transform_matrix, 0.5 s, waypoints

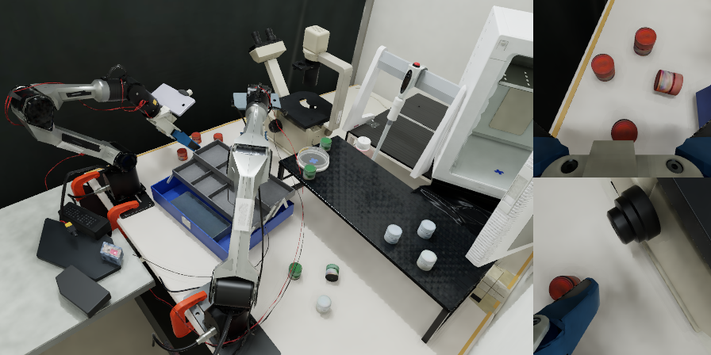R 405 167 55, 24 37 -90, 85 -53 1, 62. L 230 330 52, 58 8 -81, 19 -98 4, 61. Camera -255 -626 849, 50 54 -67, 77 -63 7
right matrix: 0.467 0.850 0.244 0.405 0.764 -0.527 0.373 0.167 0.446 0.011 -0.895 0.055; gripper: 0.062
left matrix: 0.789 0.191 0.584 0.230 0.179 -0.981 0.078 0.330 0.588 0.043 -0.808 0.052; gripper: 0.061

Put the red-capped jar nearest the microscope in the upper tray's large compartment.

right matrix: 0.482 0.851 0.208 0.400 0.779 -0.525 0.343 0.164 0.401 -0.003 -0.916 0.030; gripper: 0.019
left matrix: 0.789 0.191 0.584 0.229 0.180 -0.981 0.077 0.330 0.588 0.045 -0.808 0.051
